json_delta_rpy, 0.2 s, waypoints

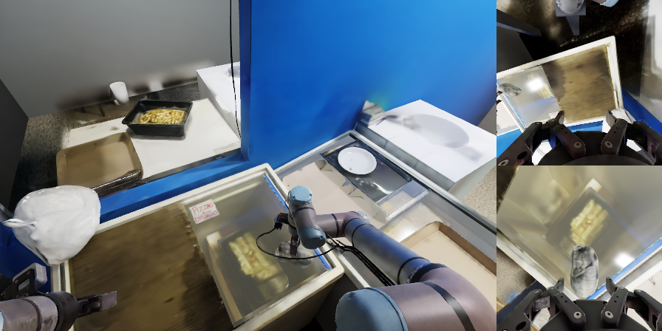R 546 -266 338, -5 -8 -100, 83 -55 0, 87. L 372 353 665, 45 -2 -89, 3 100 0, 87. Camera 105 52 1262, 71 -18 -68, -25 -97 0

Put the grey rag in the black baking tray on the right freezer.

{"right": {"position": {"x": 0.8, "y": -5.4, "z": -40.3}, "rotation": {"roll": 0.4, "pitch": 0.0, "yaw": -0.8}}}
